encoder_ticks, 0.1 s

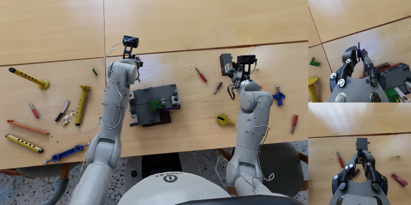R joints -75 -75 106 -95 -73 -12 46, 550 -405 138, 86 -2 -51, -4 -100 -2, 13. L joints 43 -95 -75 -63 83 0 -62, 636 89 135, 61 -18 -77, -27 -96 1, 10. Camera 238 32 909, 20 -2 -98, -9 -100 0
1196,1198,3253,971,1213,1916,2572,13,2536,962,1199,1329,2987,2050,1346,10

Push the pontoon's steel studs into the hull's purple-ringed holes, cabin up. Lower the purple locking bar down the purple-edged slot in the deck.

1165,1222,3279,951,1256,1861,2580,0,2541,974,1200,1265,2970,2017,1299,0
